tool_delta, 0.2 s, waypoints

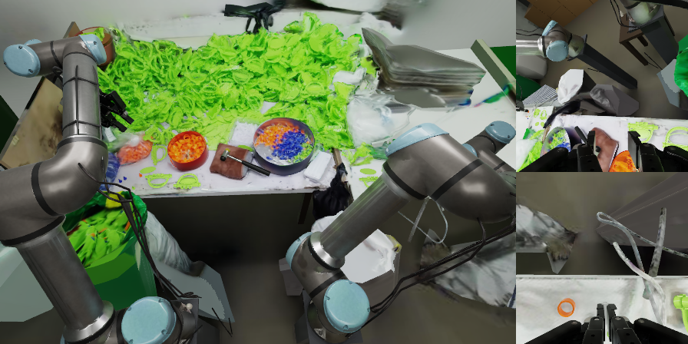R 727 1005 583, 0 100 0, -100 0 -7, 6. L -444 706 641, 68 67 -31, -73 66 -17, 40. Camera 1037, -2 84 54, 100 2 0

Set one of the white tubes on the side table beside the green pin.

R500500517500500500494 L500500500500500500499
